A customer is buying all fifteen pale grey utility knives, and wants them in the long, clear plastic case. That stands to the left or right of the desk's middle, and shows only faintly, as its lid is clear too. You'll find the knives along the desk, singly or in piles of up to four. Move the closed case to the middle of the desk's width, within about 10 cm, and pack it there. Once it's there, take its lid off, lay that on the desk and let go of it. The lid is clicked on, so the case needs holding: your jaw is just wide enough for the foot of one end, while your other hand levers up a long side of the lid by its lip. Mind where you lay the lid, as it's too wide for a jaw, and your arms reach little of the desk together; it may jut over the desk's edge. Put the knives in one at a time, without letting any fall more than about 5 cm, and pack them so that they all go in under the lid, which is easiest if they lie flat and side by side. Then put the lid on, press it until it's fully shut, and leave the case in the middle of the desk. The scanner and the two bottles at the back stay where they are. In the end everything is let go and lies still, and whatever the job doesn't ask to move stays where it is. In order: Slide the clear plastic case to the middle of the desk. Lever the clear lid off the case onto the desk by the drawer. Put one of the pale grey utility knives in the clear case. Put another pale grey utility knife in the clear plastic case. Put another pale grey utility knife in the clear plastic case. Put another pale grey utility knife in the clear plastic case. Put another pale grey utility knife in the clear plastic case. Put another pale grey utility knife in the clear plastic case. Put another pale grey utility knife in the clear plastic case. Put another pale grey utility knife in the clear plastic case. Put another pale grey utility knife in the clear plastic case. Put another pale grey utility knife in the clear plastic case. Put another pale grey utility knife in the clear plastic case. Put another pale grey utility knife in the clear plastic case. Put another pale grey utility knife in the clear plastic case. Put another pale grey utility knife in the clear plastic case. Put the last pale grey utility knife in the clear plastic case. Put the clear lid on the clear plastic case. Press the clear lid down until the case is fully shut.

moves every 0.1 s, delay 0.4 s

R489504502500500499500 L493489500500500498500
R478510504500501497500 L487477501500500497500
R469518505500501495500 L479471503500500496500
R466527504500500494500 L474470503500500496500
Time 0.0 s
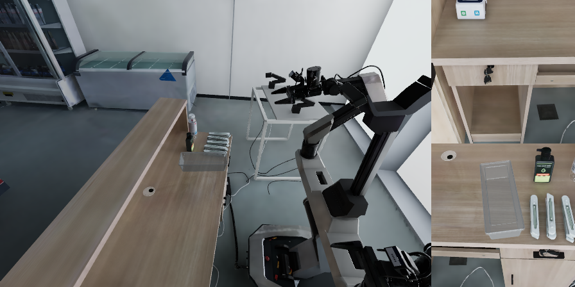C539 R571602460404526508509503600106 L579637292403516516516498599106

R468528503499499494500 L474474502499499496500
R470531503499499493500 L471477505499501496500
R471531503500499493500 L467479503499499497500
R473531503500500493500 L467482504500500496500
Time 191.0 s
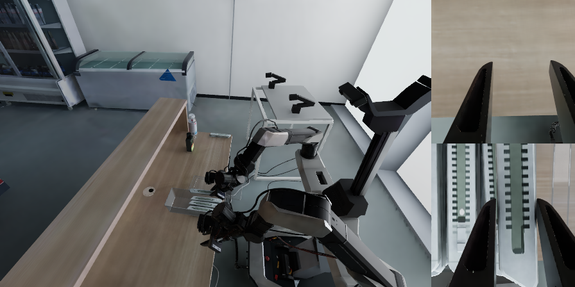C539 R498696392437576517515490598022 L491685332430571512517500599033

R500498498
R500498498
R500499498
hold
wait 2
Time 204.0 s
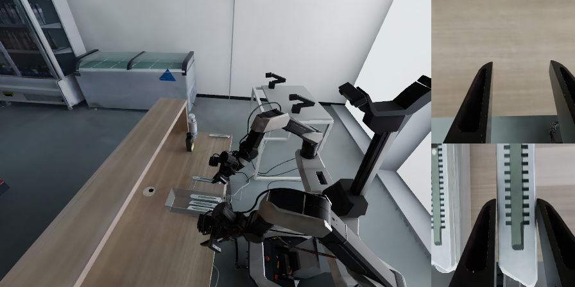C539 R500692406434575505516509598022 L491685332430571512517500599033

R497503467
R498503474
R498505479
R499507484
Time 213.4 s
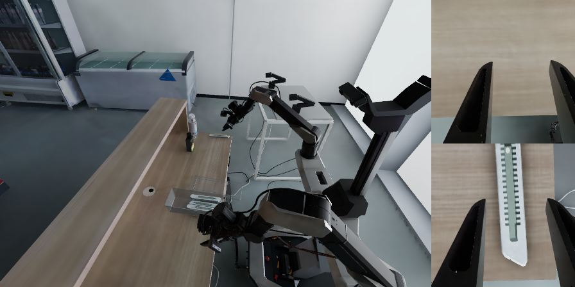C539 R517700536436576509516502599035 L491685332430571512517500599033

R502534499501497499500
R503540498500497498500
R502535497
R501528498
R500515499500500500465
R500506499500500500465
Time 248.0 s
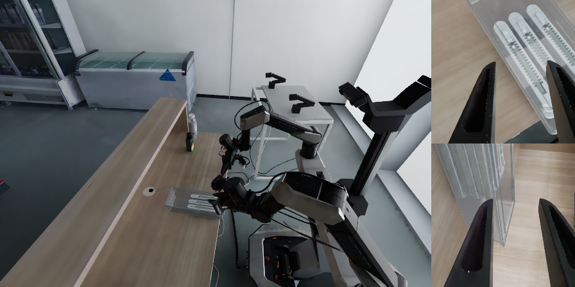C539 R512690417462524411491403478026 L499665365434553553563500578029

hold
hold
hold
hold
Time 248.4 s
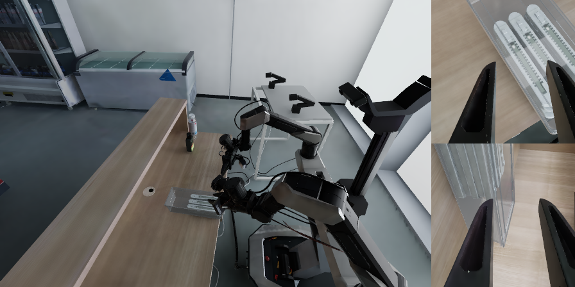C539 R512690417462524411491403478026 L499665365434553553563500578029

hold
hold
hold
hold
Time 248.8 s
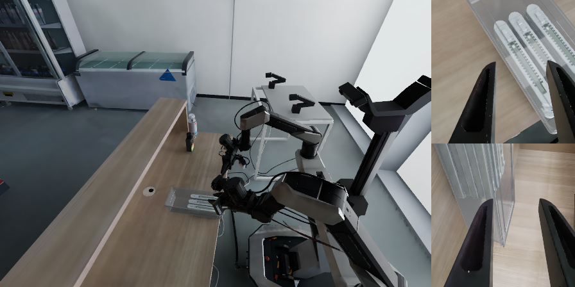C539 R512690417462524411491403478026 L499665365434553553563500578029

done
